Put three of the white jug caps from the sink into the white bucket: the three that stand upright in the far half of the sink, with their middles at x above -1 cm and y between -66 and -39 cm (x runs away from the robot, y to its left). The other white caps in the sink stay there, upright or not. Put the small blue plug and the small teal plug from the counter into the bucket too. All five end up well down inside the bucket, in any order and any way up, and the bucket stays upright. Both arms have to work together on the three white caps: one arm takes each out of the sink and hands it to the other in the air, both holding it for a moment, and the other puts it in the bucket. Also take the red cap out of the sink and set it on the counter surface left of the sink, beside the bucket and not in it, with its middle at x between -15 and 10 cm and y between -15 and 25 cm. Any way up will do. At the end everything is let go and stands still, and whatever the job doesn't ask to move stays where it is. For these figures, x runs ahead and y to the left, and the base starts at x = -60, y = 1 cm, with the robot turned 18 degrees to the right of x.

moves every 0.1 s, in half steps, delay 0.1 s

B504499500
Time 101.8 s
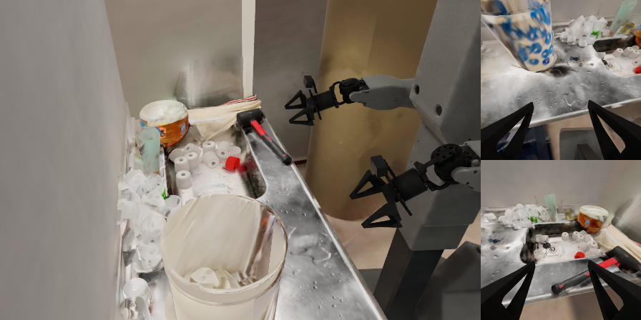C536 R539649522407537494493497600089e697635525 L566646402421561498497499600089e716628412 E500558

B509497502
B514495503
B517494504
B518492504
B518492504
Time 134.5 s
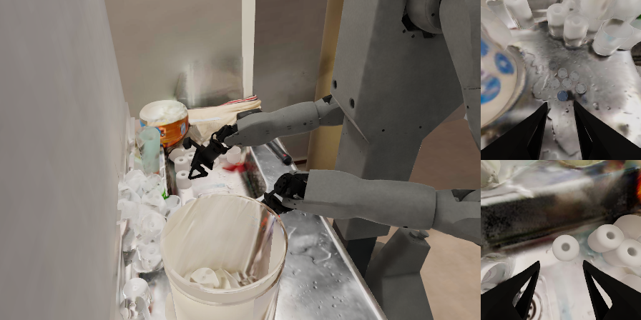C536 R451712524433574501503502600072e593646528 L495688416434574488483501598043e634638391 E500558

R497500506e496500512
R499500506e500500512
R499500504
hold
hold
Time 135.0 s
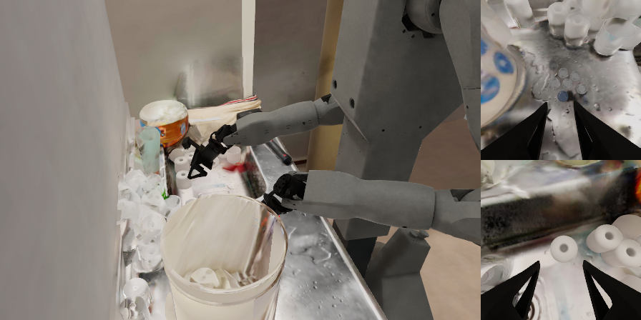C536 R451712525434575502504501600072e592646529 L495689416434574487482501598043e633638392 E500558

hold
R493512503 L494508501
R487526506502500502500 L488516500
R481532507 L486520500500500498500
R478530509 L484520501
R475522506 L484520501
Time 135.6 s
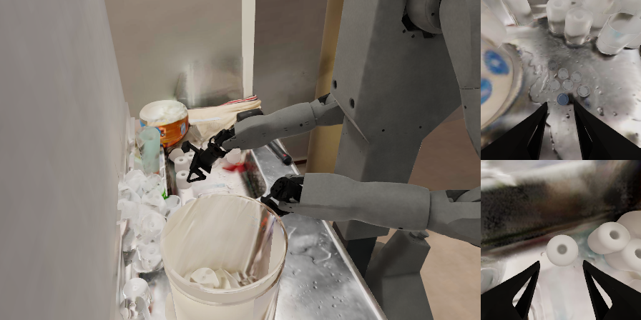C536 R449718526433575502505501600072e589646529 L493692416435575487482501598043e631639392 E500558

R471516505 L486520502
R471510504e467498515 L488518500
R471508504e469498517 L490516498
R481502505502500502460 L496508501502500500460
R491498505502500500460 L500506500502500498460
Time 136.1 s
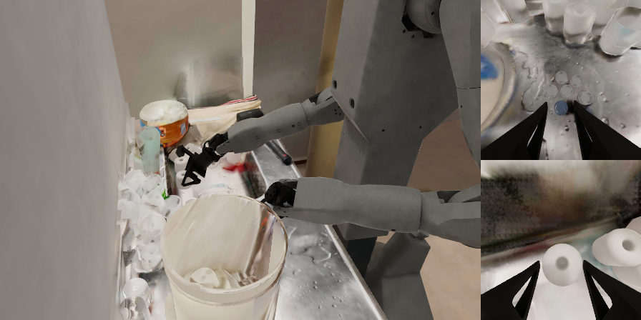C536 R444722526433574502504501600065e582645531 L489695416434574487482501598036e628640393 E500558

R498498502500500500460 L504506503502500498471
R500498500500500500460 L504506503500500498481
R500500502500500500460 L504506503500500498481
R500498500500500500460 L504506503500500498481e497498491
R504472501500500502490 L504478503502510502490e505490468
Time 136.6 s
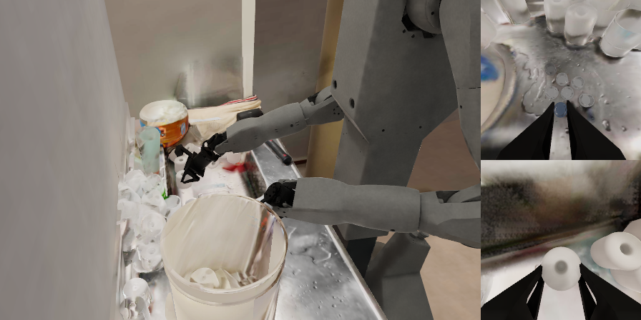C536 R443722527433574502504500600049e582645531 L489695416434574486481501598020e628639392 E500558

R511448498499500504490 L503450505503518507490
R521418493494498509490 L503406492500524514490
R534406489491498509490 L505384493499528516490
R549414473480490511490 L508374489499530518490
R557428460472484512490 L508374487499528518490
